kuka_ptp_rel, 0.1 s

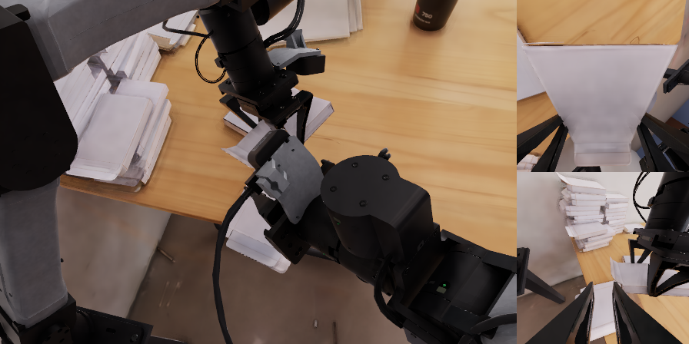R joints 60 86 40 22 0 -5, 219 70 158, 45 80 -40, 88 -46 8, 27. L joints -26 123 108 -81 25 10, 326 75 114, -26 -34 -90, -50 -75 43, 87. Camera 40 -10 558, 43 19 -88, 23 -97 -10

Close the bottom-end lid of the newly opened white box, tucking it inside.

R: PTP_REL {A1 -0.12, A2 0.09, A3 -0.02, A4 -0.02, A5 -0.25, A6 0.06}
R: GRIP(25.7)
L: GRIP(83.3)
